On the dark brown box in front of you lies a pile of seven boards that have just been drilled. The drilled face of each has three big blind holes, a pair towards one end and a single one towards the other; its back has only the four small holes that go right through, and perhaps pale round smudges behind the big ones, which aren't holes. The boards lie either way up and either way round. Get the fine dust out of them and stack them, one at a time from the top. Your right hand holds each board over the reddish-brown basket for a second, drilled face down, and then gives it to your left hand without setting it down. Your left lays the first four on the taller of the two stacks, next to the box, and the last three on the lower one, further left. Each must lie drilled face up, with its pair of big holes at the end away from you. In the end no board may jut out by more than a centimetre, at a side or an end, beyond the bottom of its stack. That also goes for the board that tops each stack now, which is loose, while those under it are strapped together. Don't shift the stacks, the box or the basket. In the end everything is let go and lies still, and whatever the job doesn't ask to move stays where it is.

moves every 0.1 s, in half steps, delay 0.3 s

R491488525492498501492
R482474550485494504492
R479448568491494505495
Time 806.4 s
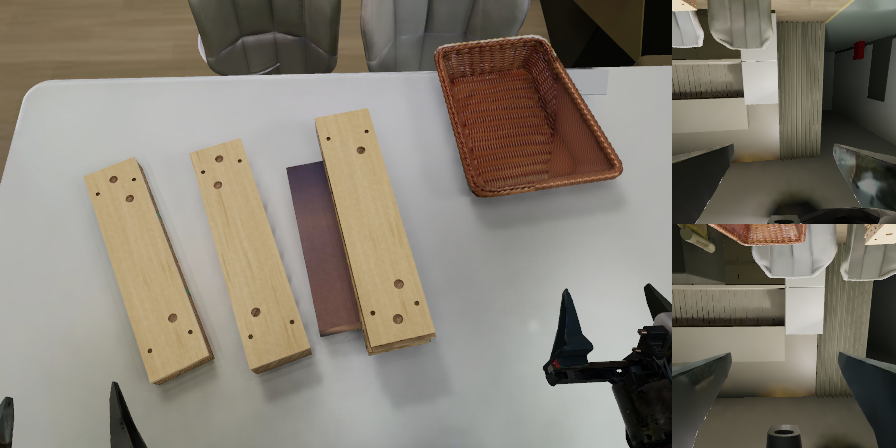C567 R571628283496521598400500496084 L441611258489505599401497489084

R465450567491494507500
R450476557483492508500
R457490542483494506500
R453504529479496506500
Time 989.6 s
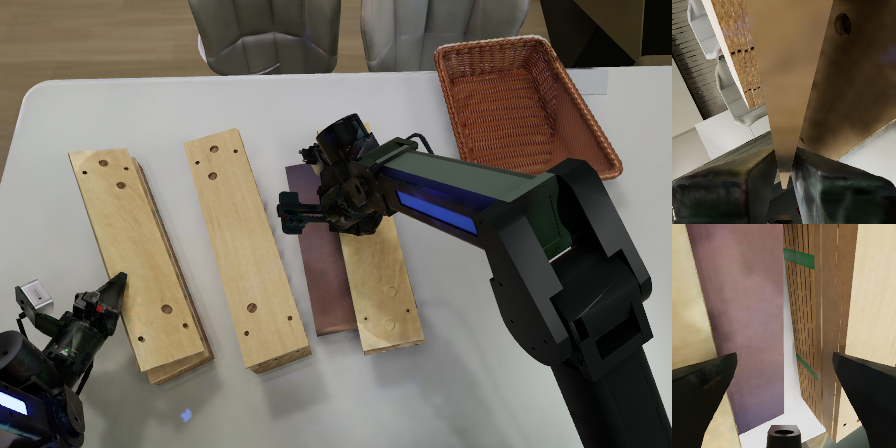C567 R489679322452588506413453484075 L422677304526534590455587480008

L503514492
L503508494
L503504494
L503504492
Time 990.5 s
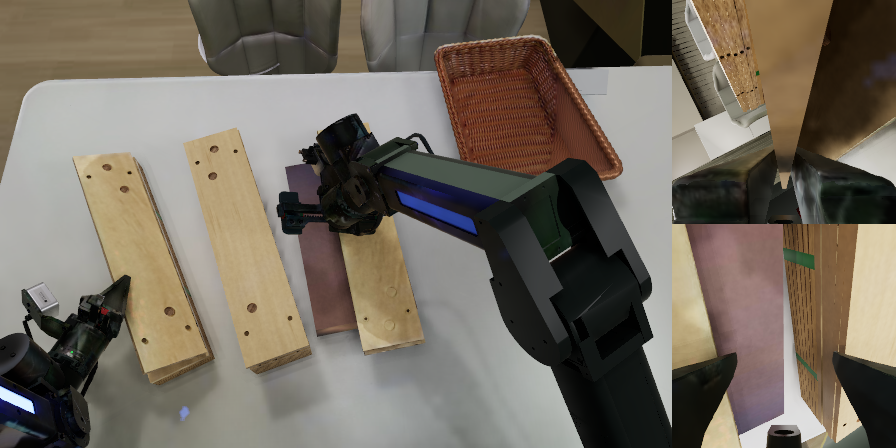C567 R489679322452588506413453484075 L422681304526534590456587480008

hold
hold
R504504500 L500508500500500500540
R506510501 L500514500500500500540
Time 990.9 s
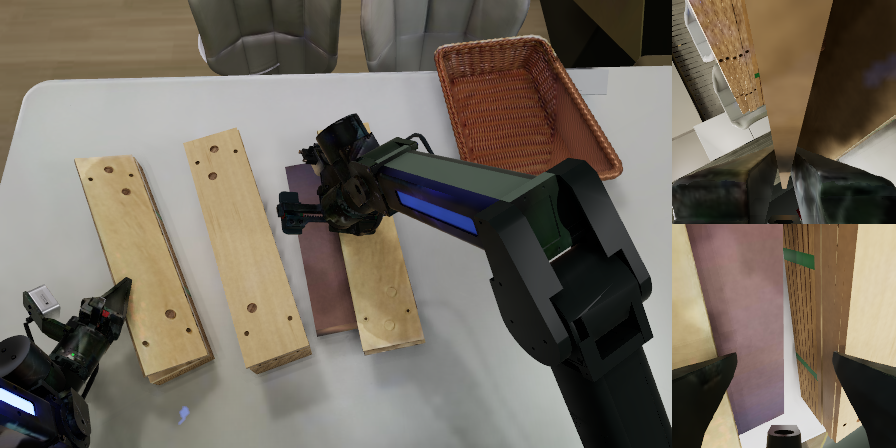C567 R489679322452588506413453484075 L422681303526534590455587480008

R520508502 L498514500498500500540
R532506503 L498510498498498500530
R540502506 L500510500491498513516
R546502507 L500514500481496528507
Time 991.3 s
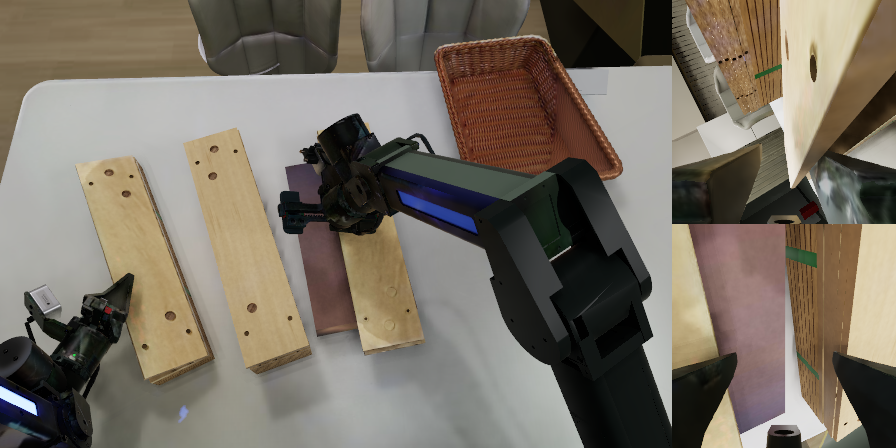C567 R490680323452587506413453483075 L422682303527533590454587482043

R551508508 L500518500476496538500
R553512508501502494500 L498524498476496540500
R540492504501504492500 L481524486479496528500
R530470501501504490500 L460520476484496518500
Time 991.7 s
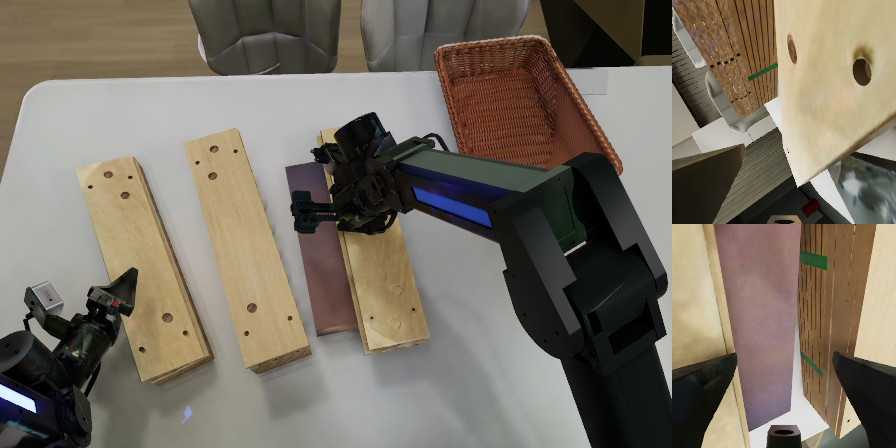C567 R494679323449586505415450482075 L423682304523540589446581478066

R547470511496500498500 L460520480487496513500
R564478521491498511500 L473522489489498513500
R574486522486494519500 L486522497489498513500
R553494514491496513500 L492520495489498509500
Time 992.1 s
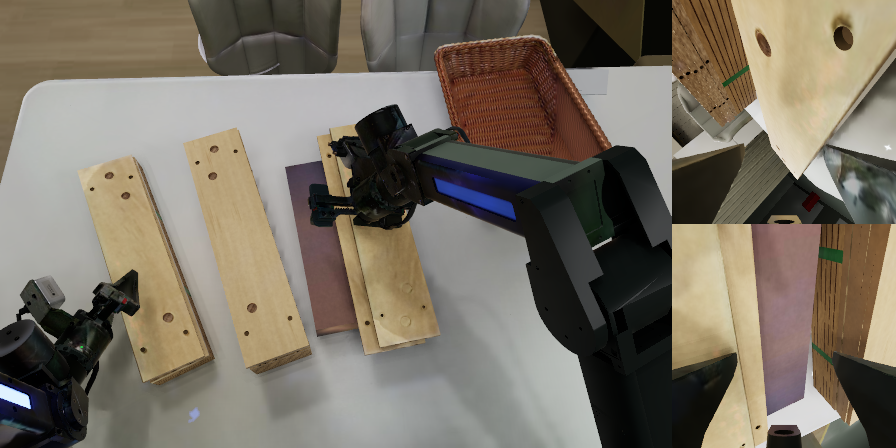C567 R500677325450586506414451483075 L419683302515550585433568471066

R548496507491494513500 L489522507489496507500
R545492509488490519500 L488524519489496507500
R565490517485490523500 L487528525487496509500
R553494510489496513500 L493526511487496505500
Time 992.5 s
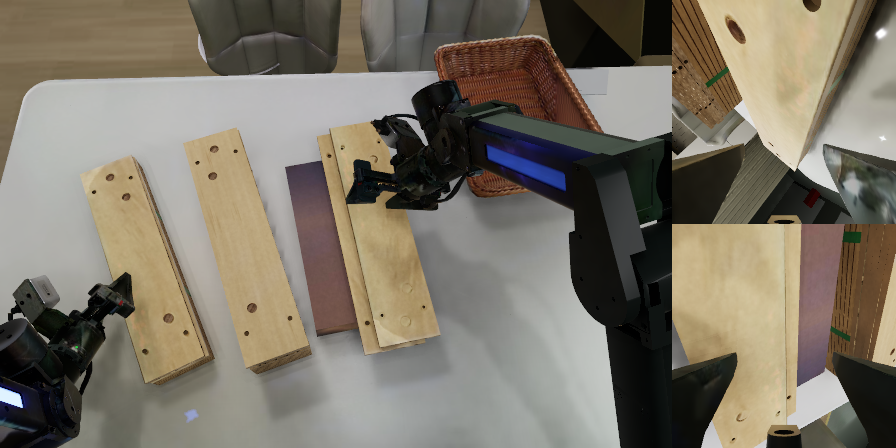C567 R512674330443582501419444486075 L416685303511553584428563470066

R538512502488494519500 L497520514490496501500
R524526501489492527500 L500518520490496499500
R523524496489494523500 L500516514492496499500
R507524493493498513500 L506516503490496497500
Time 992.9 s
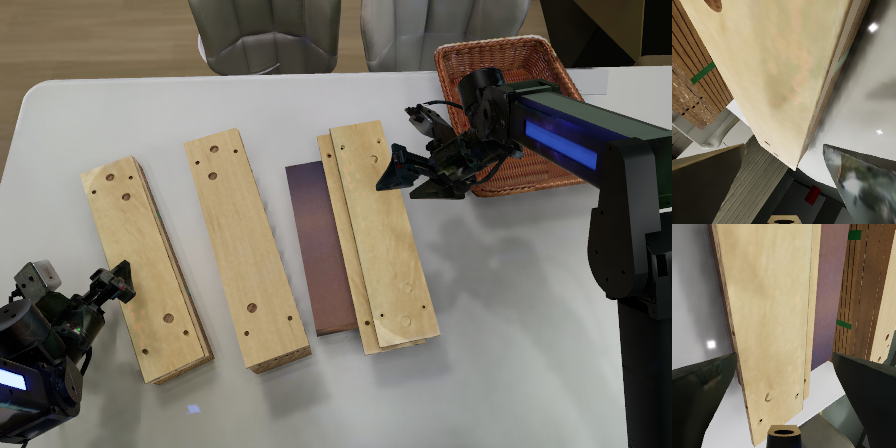C567 R523673334434575495426434487075 L414686308509555583425558469066

R481520494497498512500 L509516495490496497500
R467524490497496512500 L510514497492496497500
R473518491497498508500 L508512499492496497500
R476510495 L502512496494494497500
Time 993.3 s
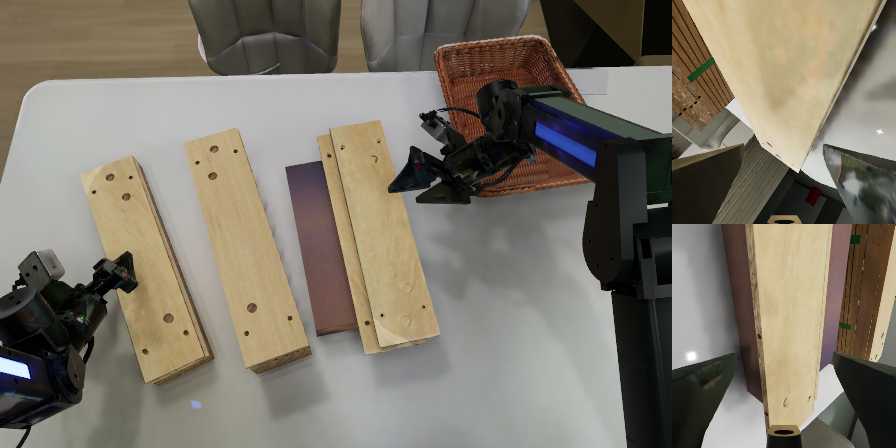C567 R526678335427567490434426489075 L415686311509556583424558469066

R476506495 L502512496494494497500
R479506492 L502512496494496499500
R483508490 L504512496494496499500
R485506492 L504512496494496499500
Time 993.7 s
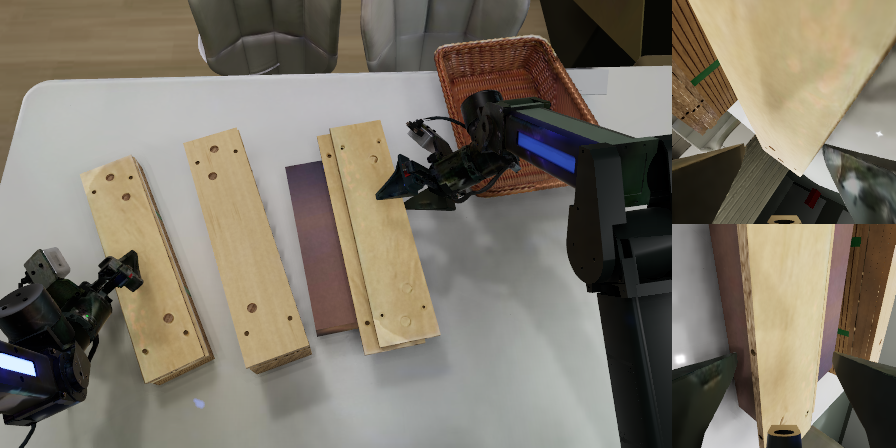C567 R522682334424565490436424487075 L416686312509556582425558469066

R489504493 L506510497494496497500
R493502493 L510506497494496497500
R497500494 L510506497494498497500
R497500494 L506508497494498497500
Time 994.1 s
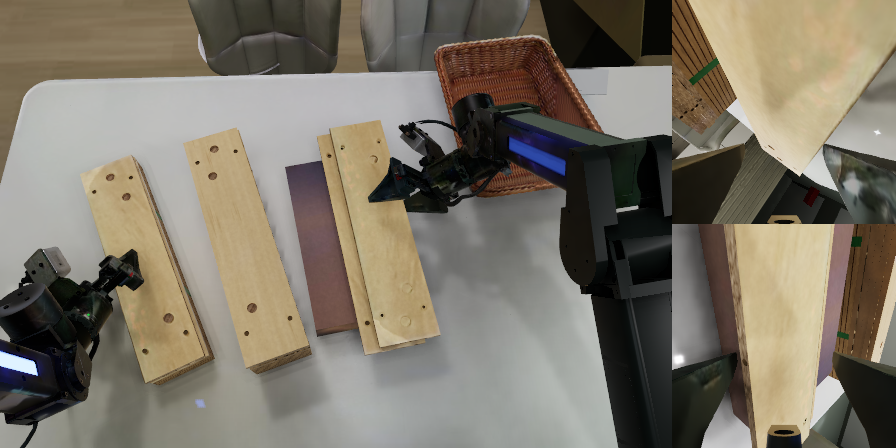C567 R519683334424565490437424487075 L416686312508556582425558468066

R497500494 L504508496494498497500
R496500496 L504510496494498497500
R496500496 L504510496494498497500
L502510496494498497500
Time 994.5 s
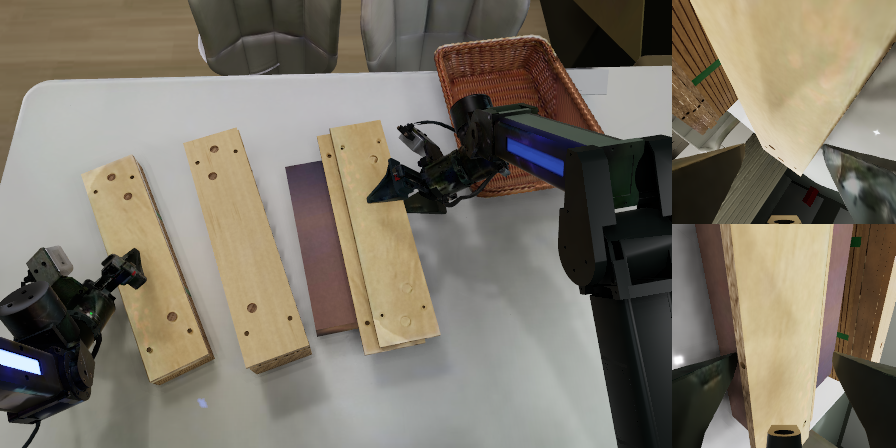C567 R519683333424564489437423488075 L417686312508556582425558468066

L503510494494498497500
L503508494
L503508494
L502508496
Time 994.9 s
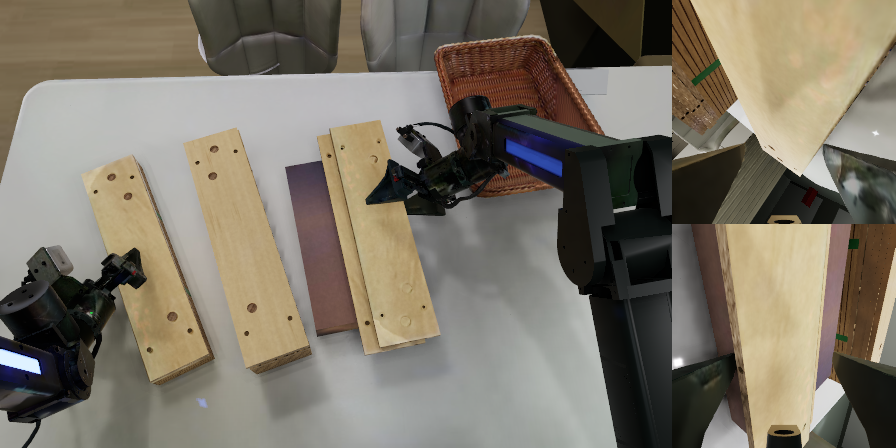C567 R518683333424564489437423489075 L417686312508557582425558467066

L502508496
L503506494
L503506494
L500506496
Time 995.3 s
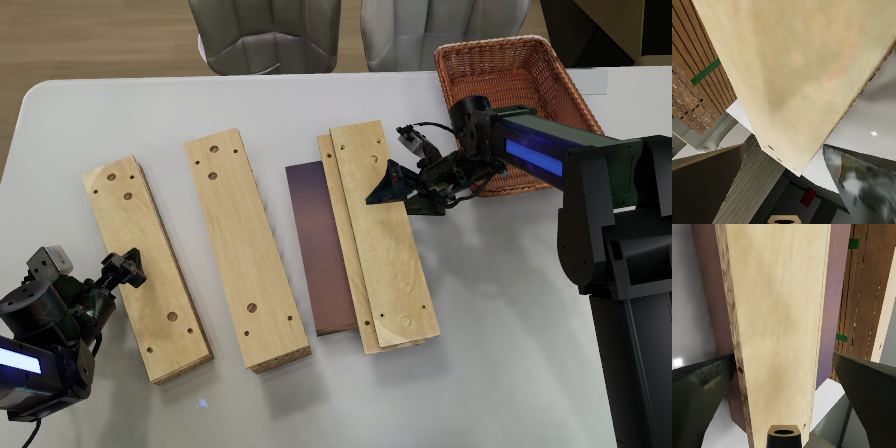C567 R518683333424564489437423489075 L417686313507557582426558466066

L500504496
L500504496
L502504496
L500504496
L500504498
L502504496
L500504498
L500504498
L500504498
L500504498
R506470501500500500460 L491490491
R510442503500500500460 L482474482500502496500
R510438505502500500460 L496454481503506490500
R501450506504500502460 L503432492509508491500
R496470502502500502469 L521408508517512490500
R494478501502500500486 L531408507518512486500
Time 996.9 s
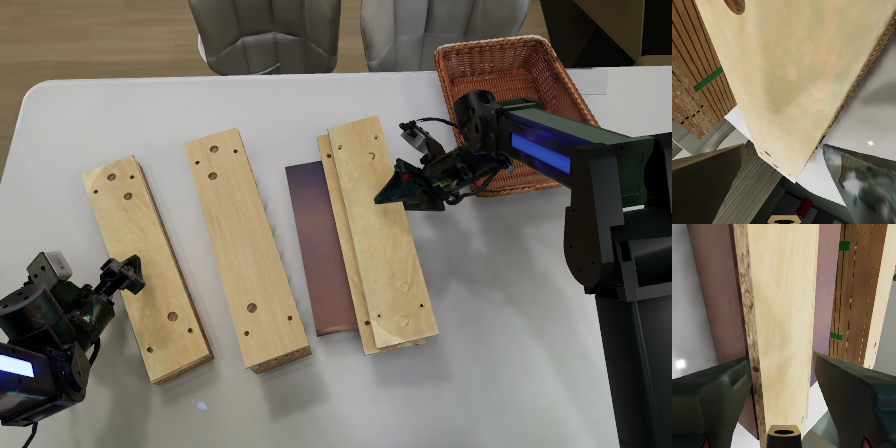C567 R519678333424564488436423490037 L418687308511561578428559464066

R500490502500500496492 L521430510517508490500
R502492502500502496492 L523428511517508490500
R502488502500502498492 L529420507517510488500
R500488502 L523426513517508492500
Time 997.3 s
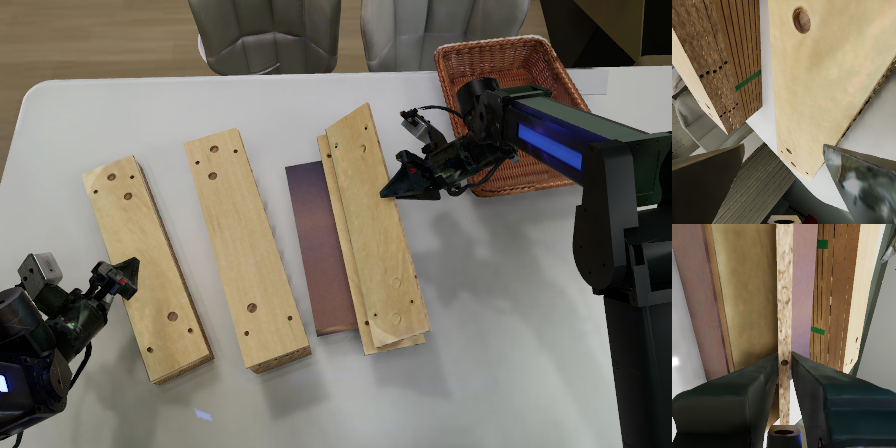C567 R518673333423563489438422488008 L423676305522558578433567469066

R500476502 L523428511517508492500
R500464502 L530422505515510488500
R498464504 L523428511517510492500
R517442514501504506492 L527424509517510490500
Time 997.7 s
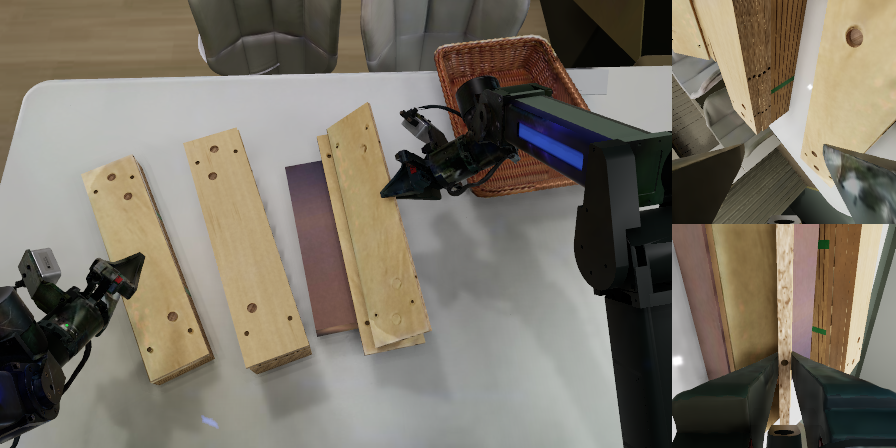C567 R519673333424564489437423489008 L429668304531554579438574473066

R538420522503506508492 L534418504516510486500
R555424534504512515492 L538410504518512486500
R564442543506516521492 L534418506517512488500
R558466538504516523492 L528428505515510490500
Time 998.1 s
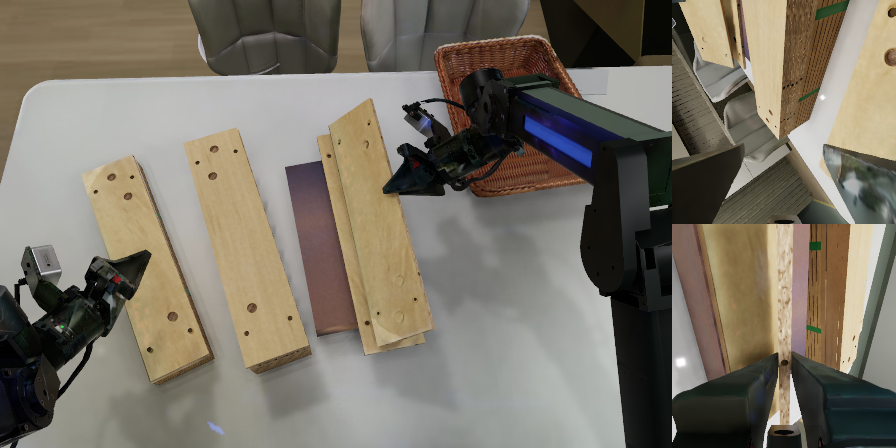C567 R520667333425565489436424490008 L436659302540549578445581478066

R556476538504516523492 L513446509515506496500
R552480538505516525492 L503462512514502500500
R558480540505518525492 L495474513514500503500
R539480530506512519492 L494472515515500506500
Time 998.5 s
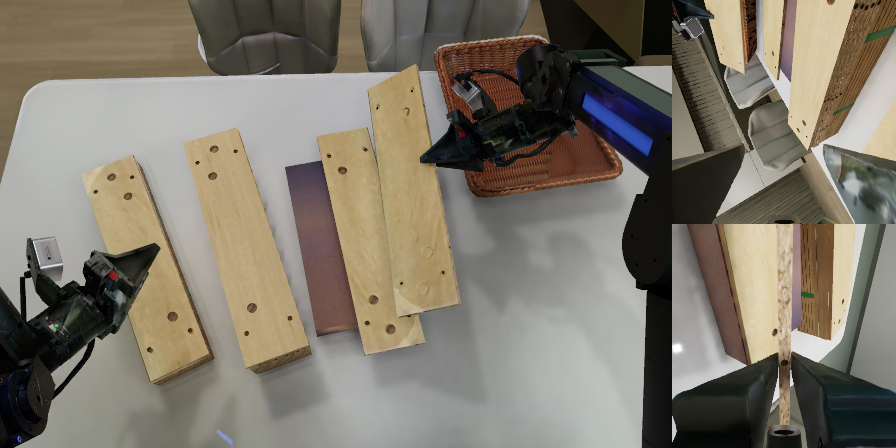C567 R533660341419559499441419495008 L442649300549542576453586483066

R539480532506512519492 L492470517515500506500
R542478539506514523492 L492470517515500506500
R560478545505518527492 L493476513512500505500
R547480531504514521492 L495484508508500503500
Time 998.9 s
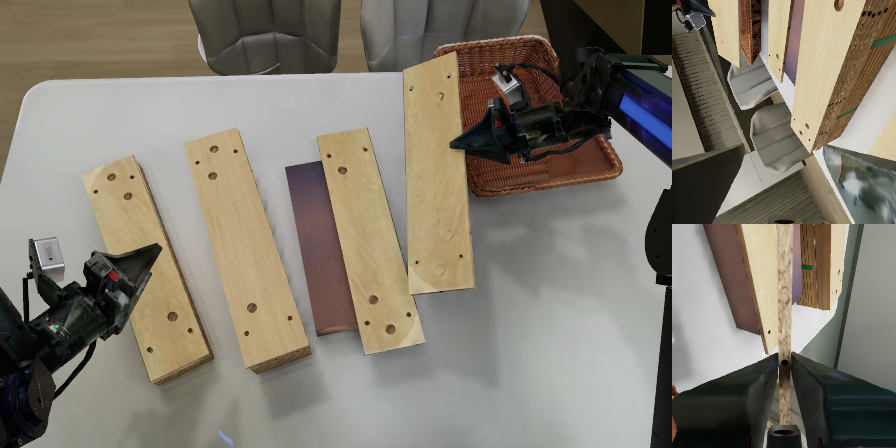C567 R544659346415552509448415499008 L443648300550541576454587483066

R545478531504514521492 L497492506
R546476537506514523492 L498496502
R556476544507516527492
R541480531506512521492
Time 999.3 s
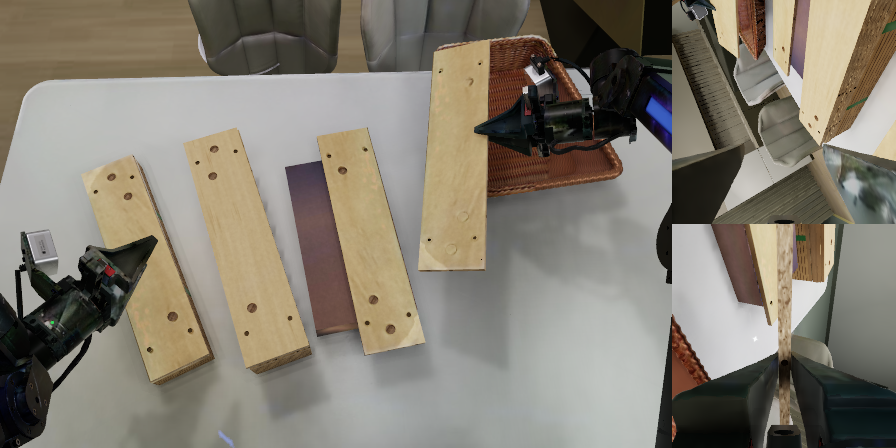C567 R554659352412544518456410503008 L443645302549538578453587487066

R547478531506514519492
R552476538508516521492
R560474545509516525492
R543478531506512521492
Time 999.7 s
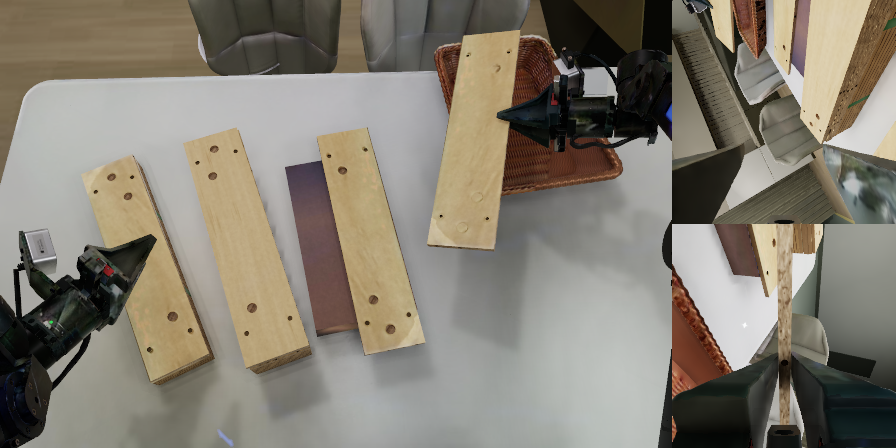C567 R563658359411536527465407506008 L442645302549538578452587488066

R543478529506512521492
R554476536508514521492
R560472541510514523492
R545478527508510517492
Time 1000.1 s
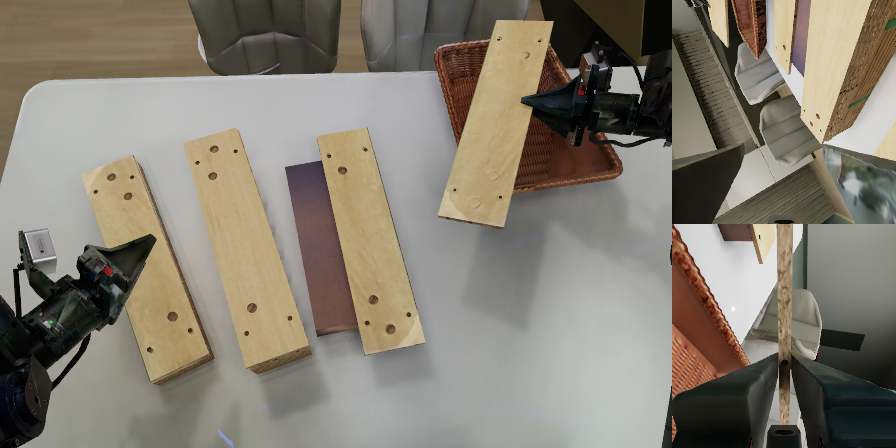C567 R573658365411527538474404508008 L442645302549538578452587488066

R538478522508506515492
R534476522508506515492
R528478519507504513492
R526480517507504511492
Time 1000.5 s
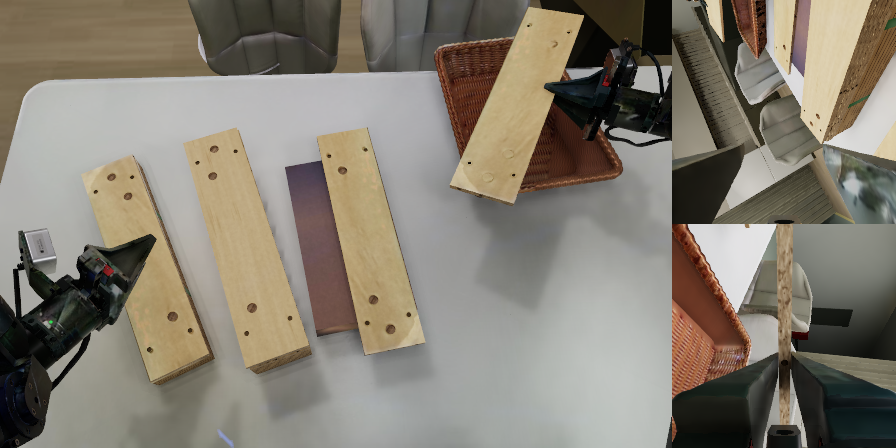C567 R582657371414519547484402509008 L442645302549538578452587488066

R523482513507502509492
R519484510508502505492
R515484508508500505492
R515484508508500503492
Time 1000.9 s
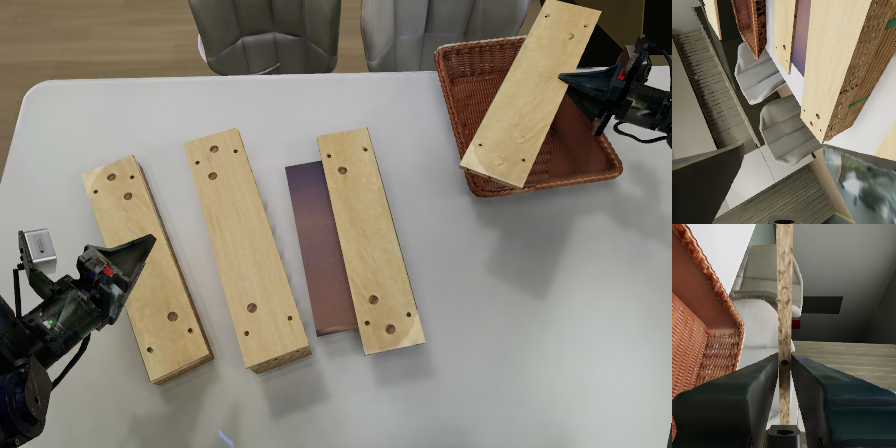C567 R588656375415512552491401509008 L442645302549538578452587488066

R515484508508500503492
R517484508506502503492
R512486505506500503492
R506488501506500501492
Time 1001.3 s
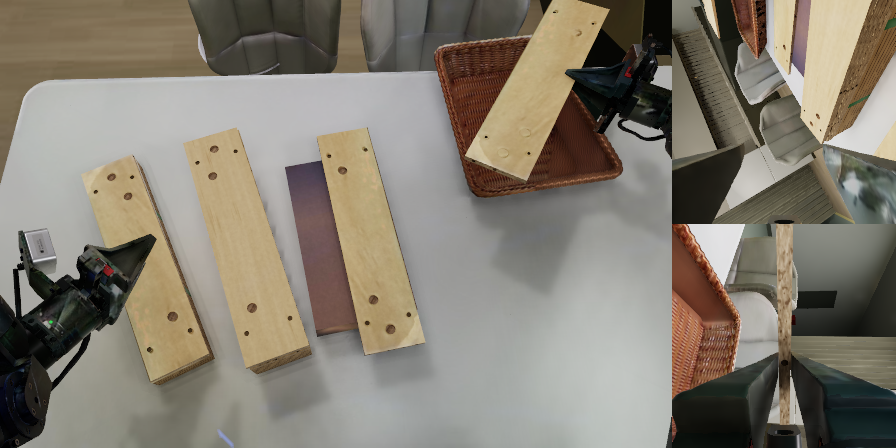C567 R590656376416509554494401508008 L442645302549538578452587488066

R502488500506498499492
R502486500506498499492
R502482502508498497492
R502486500506498499492
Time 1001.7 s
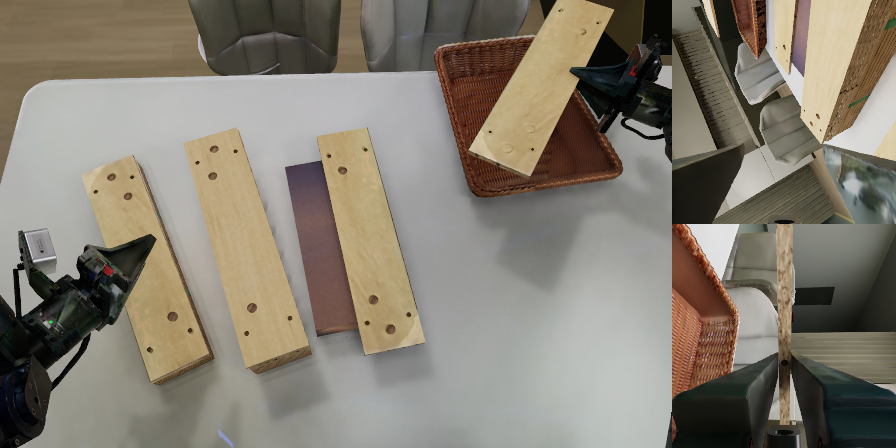C567 R592656377417508555496400509008 L442645302549538578452587488066

R502488500506498499492
R502490500
R502494500
hold
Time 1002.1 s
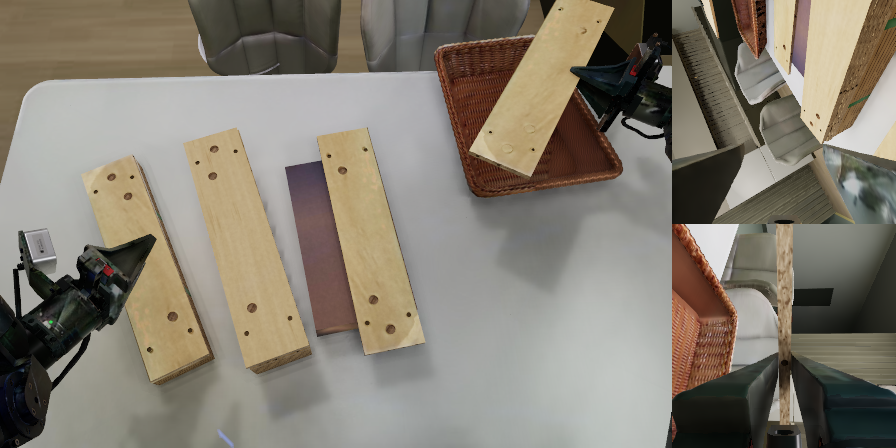C567 R592655377416507555496400507008 L442645302549538578452587488066

hold
hold
hold
hold
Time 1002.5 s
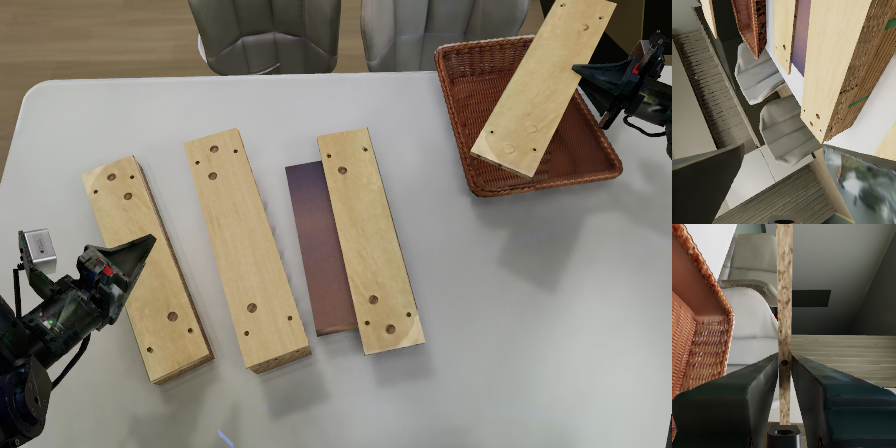C567 R592654377416507554495400505008 L442645302549538578452587488066

hold
hold
hold
hold
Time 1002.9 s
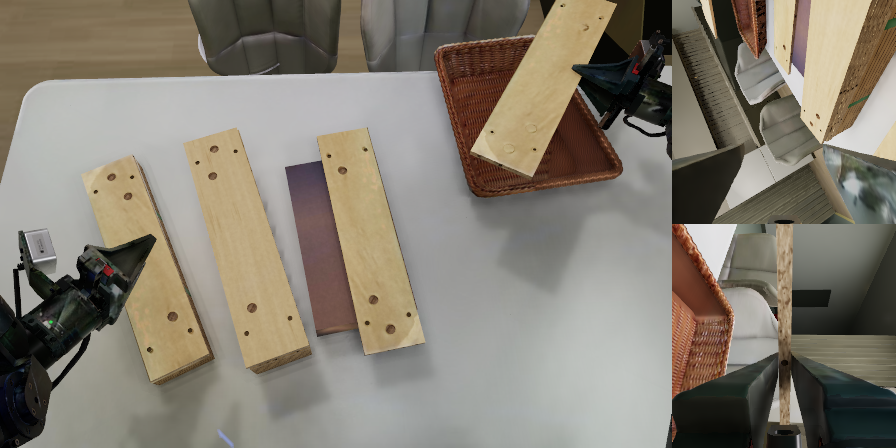C567 R592654377416507554495400505008 L442645302549538578452587488066

hold
hold
hold
hold
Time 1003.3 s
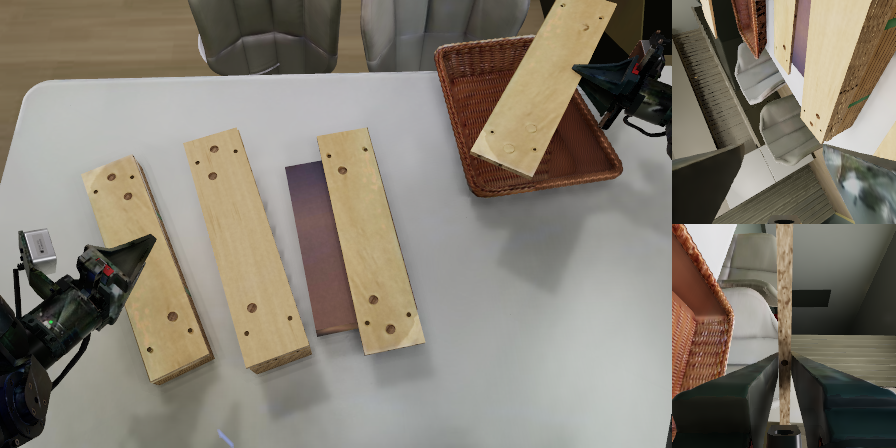C567 R592654377416507554495400505008 L442645302549538578452587488066

R473496487494506495492
R448492474487512491492
R430484474490516485492
R447486488496510485492
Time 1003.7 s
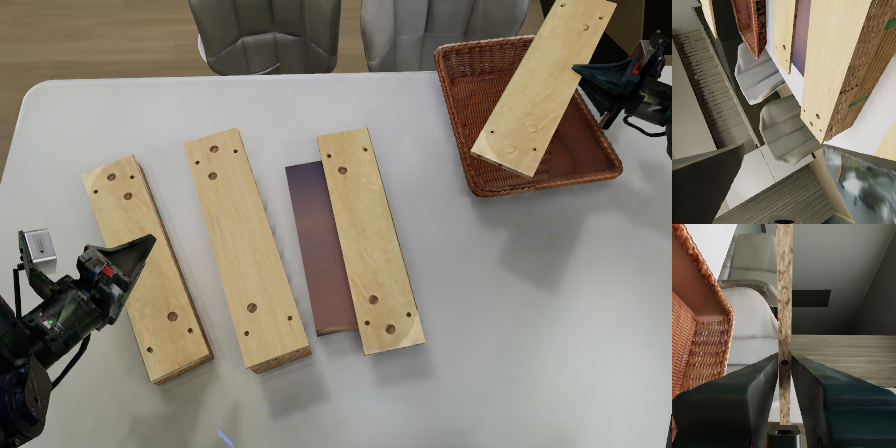C567 R592654376417507555496400507008 L442645302549538578452587488066

R453494485493512487492
R448500476487516487492
R441494473488518485492
R453490487493512487492
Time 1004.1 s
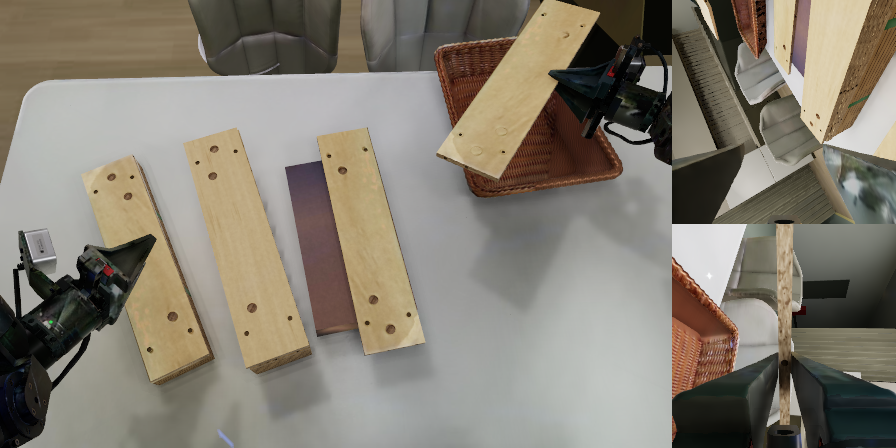C567 R580651371420517558490402515008 L442645302549538578452587488066

R451492485493512489492
R450496477487516487492
R442492474486520484492
R453490485491512489492
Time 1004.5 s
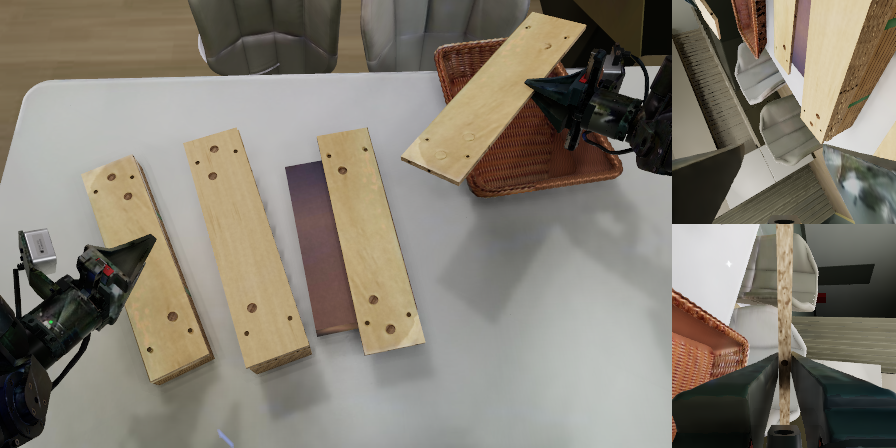C567 R570650366427527562484404523008 L442645302549538578452587488066

R454494483491512491492
R450496477487516489492
R444492474486520484492
R454490483491512489492
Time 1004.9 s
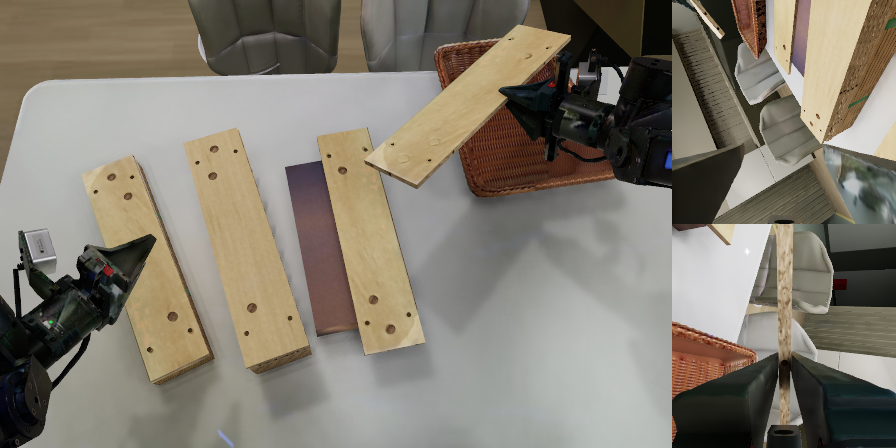C567 R559648361433537565479407532008 L442645302549538578452587488066

R456496481489514491492
R454498475485518488492
R447494472484522484492
R452492479491512489492
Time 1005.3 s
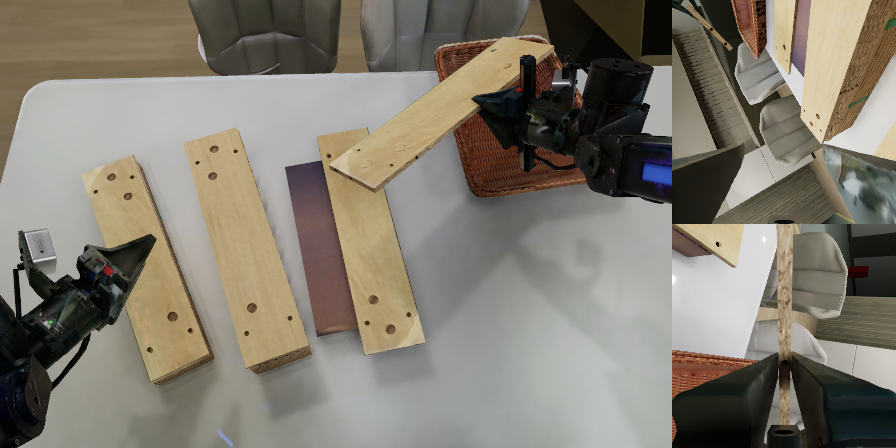C567 R549646356441546566476411540008 L442645302549538578452587488066

R458496479489514489492
R456498475485520486492
R449492472484524484492
R456494477489514491492
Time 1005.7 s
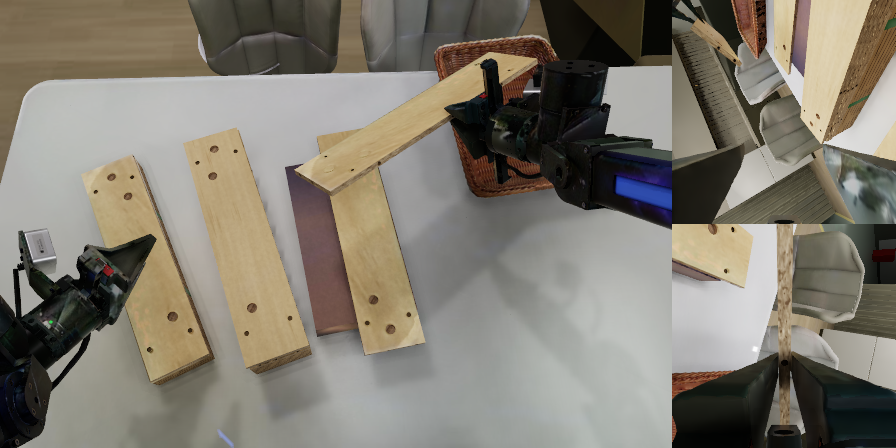C567 R539644351449555566473417548008 L442645302549538578452587488066

R462496480489516489492
R458494479488520485492
R452488477488522483492
R458490479491514489492
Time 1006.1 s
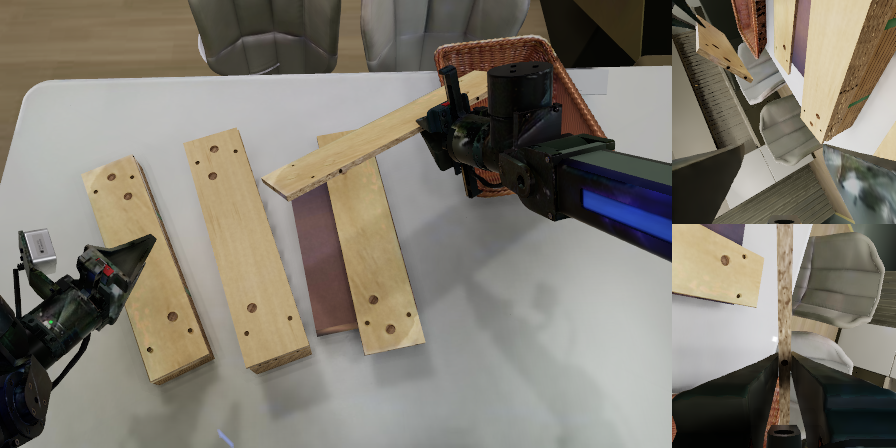C567 R528643345458564564472423558008 L442645302549538578452587488066

R474494483493514489492
R483496488493516489492
R485492490495516489492
R481494490495512491492
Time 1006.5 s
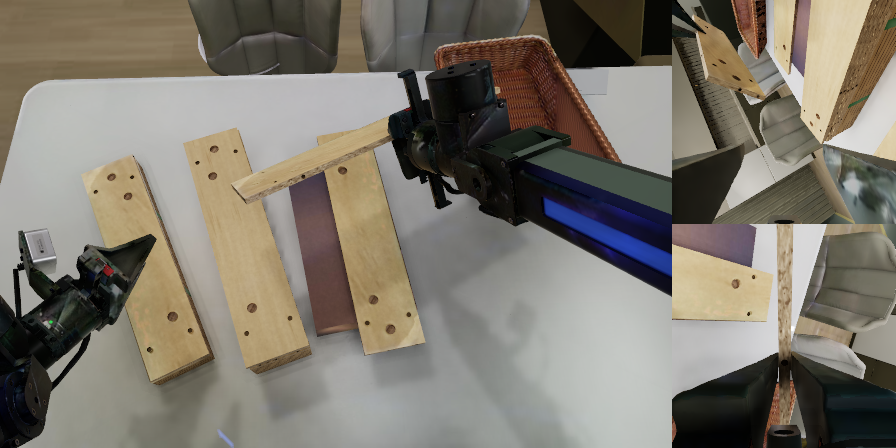C567 R519642341467571562471430565008 L442645302549538578452587488066

R489498493495512489492
R494500495497512490492
R498504496497510492492
R498504496497508492492
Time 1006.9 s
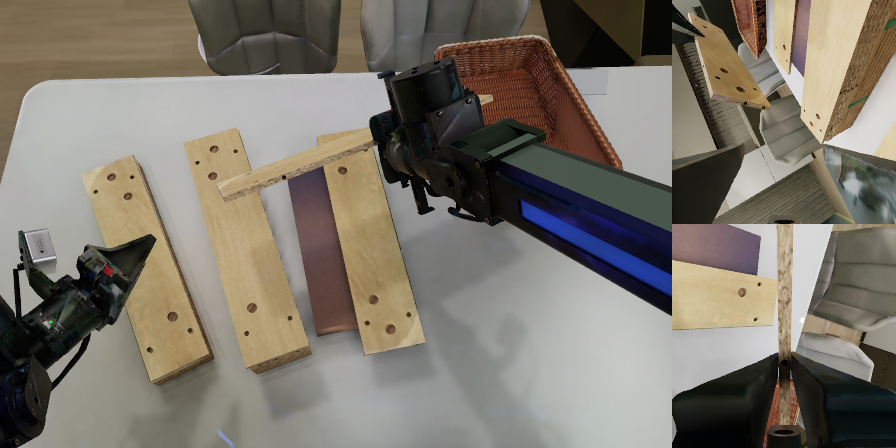C567 R514640338473575561472434569008 L442645302549538578452587488066

R498502498499508492492
R496502498499508490492
R500504500499508492492
R506504503501508492492
